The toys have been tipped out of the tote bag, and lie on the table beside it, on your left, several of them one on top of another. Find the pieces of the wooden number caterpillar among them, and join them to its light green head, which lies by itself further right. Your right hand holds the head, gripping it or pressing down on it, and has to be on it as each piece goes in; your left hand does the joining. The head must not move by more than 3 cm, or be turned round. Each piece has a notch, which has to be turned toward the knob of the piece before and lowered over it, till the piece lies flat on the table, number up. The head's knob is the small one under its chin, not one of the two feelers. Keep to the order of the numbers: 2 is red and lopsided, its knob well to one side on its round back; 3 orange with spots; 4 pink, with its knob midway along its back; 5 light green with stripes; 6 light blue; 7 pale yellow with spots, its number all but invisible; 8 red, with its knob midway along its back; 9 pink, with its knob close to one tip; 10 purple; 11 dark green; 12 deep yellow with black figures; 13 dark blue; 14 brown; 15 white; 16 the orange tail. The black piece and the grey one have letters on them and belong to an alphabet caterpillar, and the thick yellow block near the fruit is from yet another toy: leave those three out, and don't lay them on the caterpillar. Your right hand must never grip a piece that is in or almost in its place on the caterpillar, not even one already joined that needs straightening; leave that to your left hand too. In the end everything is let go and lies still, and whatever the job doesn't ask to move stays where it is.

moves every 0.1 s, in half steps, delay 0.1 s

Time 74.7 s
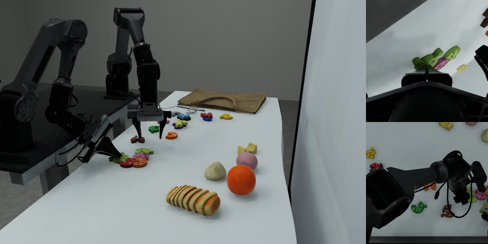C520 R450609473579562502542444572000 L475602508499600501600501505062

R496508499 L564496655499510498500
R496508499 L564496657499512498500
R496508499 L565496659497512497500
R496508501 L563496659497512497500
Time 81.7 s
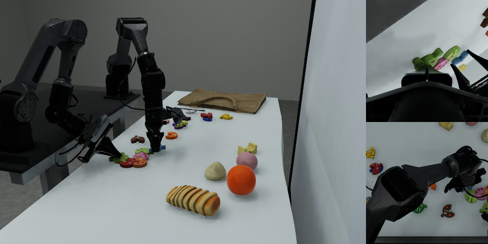C520 R450609473579562502542444572000 L477608490500600502484498599049

R496508499 L496494491
R496508499 L496494493
R496508501 L497496495
R496508501 L499496496
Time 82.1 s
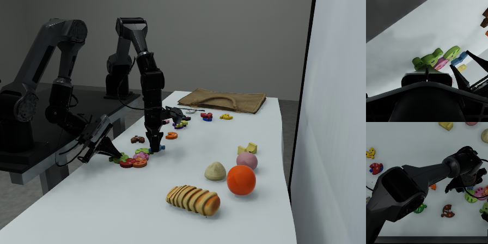C520 R450609473579562502542444572000 L476608489500600501484499599049

R496508499 L499496498
R496508499
R496508499
R496508499
R496508499 L497498497
R496508499 L495500495
R496508499 L497500497
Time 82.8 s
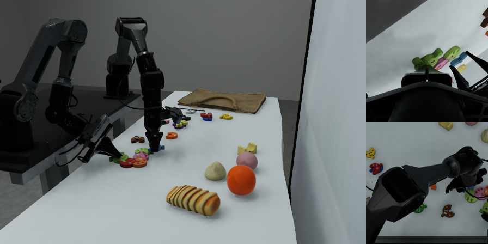C520 R450609473579562502542444572000 L476607489500600501484499599049

R496508499 L499502498
R496508501 L500504500
R496508501 L500504500
R496508499 L500506500
R496508499 L500508500
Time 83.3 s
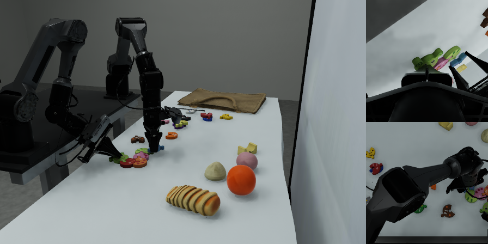C520 R450609473579562502542444572000 L476607488500600500484500599049

R496508499 L500510500
R496508499 L501510502
R496508499 L499510502
R496508499 L499508502
